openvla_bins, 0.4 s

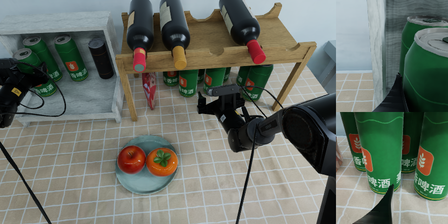R 148 -60 701, -17 -58 80, 98 -17 9, 81. L -437 -147 687, -2 -70 71, 100 -5 -1, 65. Camera 595, -3 -62 -79

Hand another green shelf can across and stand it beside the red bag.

114 134 115 128 118 116 211 127 125 116 127 129 125 129
